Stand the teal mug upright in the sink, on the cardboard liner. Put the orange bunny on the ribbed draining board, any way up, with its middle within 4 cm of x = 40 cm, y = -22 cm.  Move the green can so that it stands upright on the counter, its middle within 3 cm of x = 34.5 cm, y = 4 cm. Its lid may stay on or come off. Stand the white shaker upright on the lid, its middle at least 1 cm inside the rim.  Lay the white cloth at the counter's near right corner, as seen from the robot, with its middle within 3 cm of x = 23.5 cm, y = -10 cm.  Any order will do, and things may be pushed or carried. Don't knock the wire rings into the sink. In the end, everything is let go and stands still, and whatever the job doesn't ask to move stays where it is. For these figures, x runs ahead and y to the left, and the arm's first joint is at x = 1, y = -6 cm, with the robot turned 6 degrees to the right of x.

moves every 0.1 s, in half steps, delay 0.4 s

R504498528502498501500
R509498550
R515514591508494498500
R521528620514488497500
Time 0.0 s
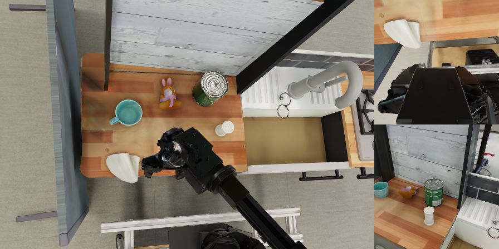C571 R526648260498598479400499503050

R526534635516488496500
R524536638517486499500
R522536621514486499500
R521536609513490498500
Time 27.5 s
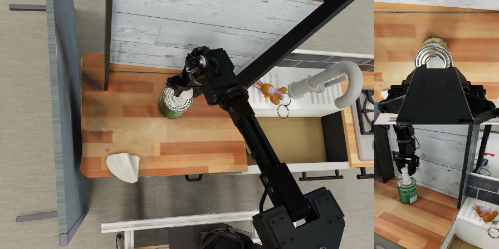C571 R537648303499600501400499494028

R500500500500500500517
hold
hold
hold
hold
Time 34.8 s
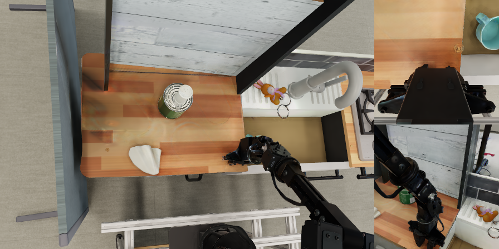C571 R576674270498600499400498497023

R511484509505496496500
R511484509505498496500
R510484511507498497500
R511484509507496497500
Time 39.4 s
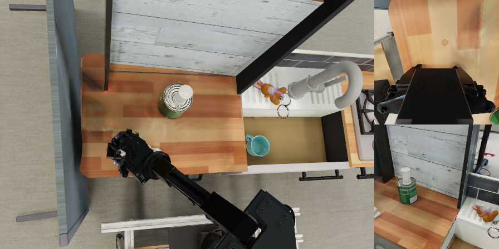C571 R510675268501600501495501400041

R609498510500506500500
R609498510500506500500
R607496509500506500500
R606498506500506500500
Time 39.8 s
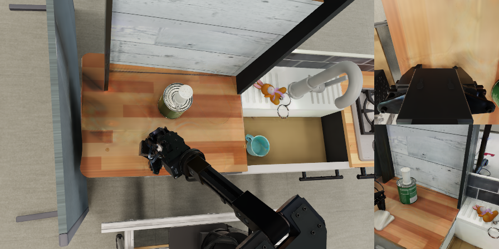C571 R528674270500600500496500400041

R600498505500506500500
R581500502499506497500
R559498499499506497500
R530500497
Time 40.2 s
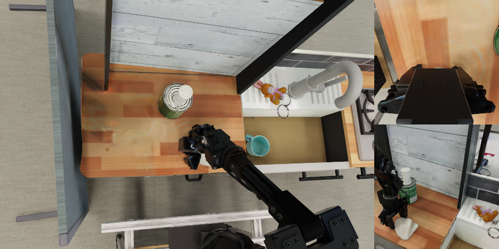C571 R548674273500600500496500400041

R514500497
R508498495
R507498497
R505498496
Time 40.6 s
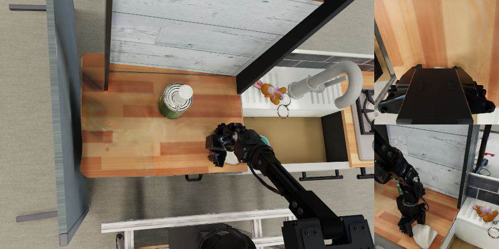C571 R562674274500600501492501400041

R507498497
R505500496
R504500498
hold
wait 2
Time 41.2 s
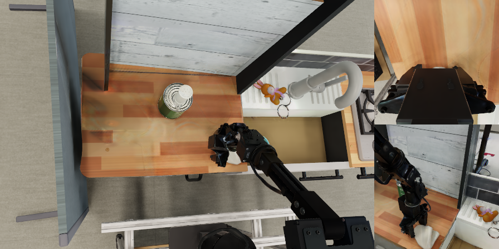C571 R563674274500600501492501400041

hold
R482474499
R465448495
R466432482
R469430470
R484444469
R494462468
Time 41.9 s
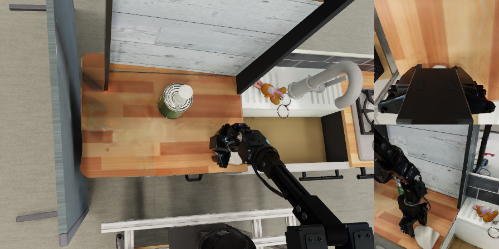C571 R562671273500600500491500400041

R498482480
R497494493
R497500498
R497500498
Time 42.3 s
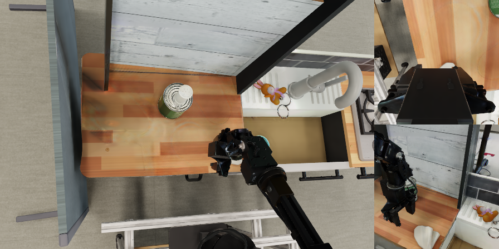C571 R558659268500600501493501400041

R497500498
R497500498
hold
hold
hold
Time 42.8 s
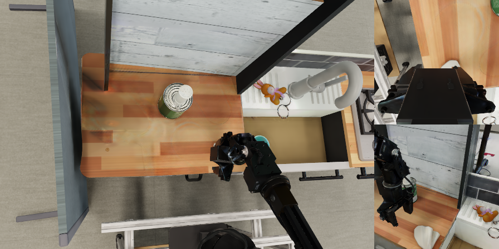C571 R558657266500600502493502400041

hold
hold
hold
hold
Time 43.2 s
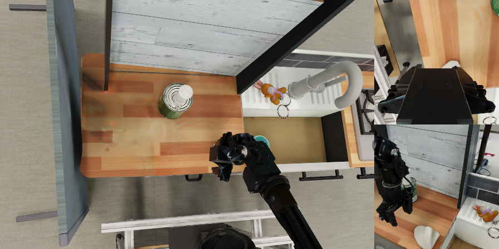C571 R558657266500600502492502400041

hold
hold
hold
hold
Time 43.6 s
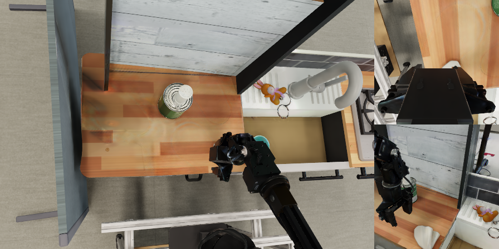C571 R558657266500600502492501400041

hold
hold
hold
hold
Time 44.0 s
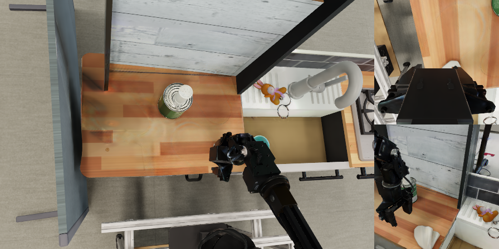C571 R558657266500600502492501400041

done
